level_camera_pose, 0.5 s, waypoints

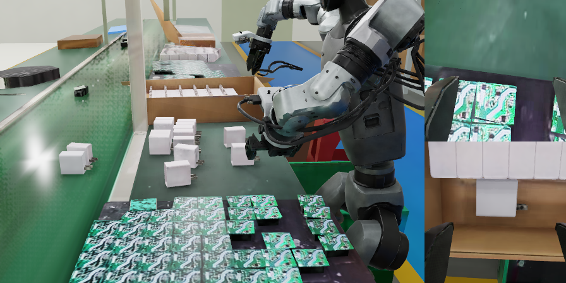R 124 258 1409, -30 95 -3, -11 0 99, 65. L 103 294 759, -9 70 70, 99 -1 14, 62. Camera 404, 0 33 94, 100 0 0
R531564602470595497489500599065 L526573440491570570599499514062

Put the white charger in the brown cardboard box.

R532564603470595497491500600065 L526573440491570571599499514063
